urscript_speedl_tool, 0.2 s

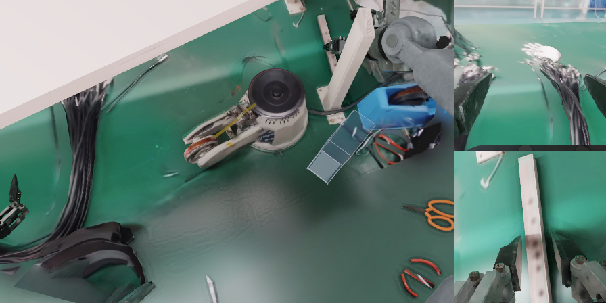R 255 1154 683, -33 83 45, 95 27 18, 32. L -429 938 282, -11 28 95, 99 -2 12, 88. Camera 1174, 0 94 34, 100 0 0

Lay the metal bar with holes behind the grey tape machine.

speedl(in_tool([-0.011, 0.007, 0.014, 0.00, 0.00, 0.00]), a=5) # right
rq_move(168) # right
speedl(in_tool([0.000, 0.000, 0.000, 0.00, 0.00, 0.00]), a=5) # left
rq_move(0) # left
